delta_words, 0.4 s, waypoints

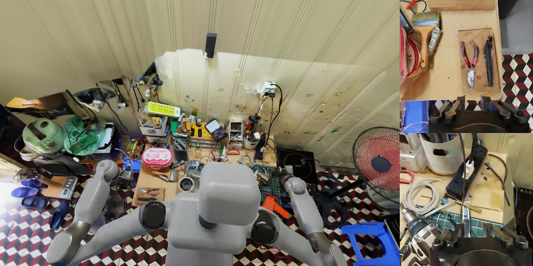R 508 1345 459, -9 80 60, 99 0 15, 30. L -375 1270 318, 17 98 -2, -11 0 -99, 26. Camera 1416, 2 88 47, 100 -2 0

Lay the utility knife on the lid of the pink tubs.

R right 1 down 3 near 2 tipaway 0 L left 4 up 7 tipaway 0 open 1
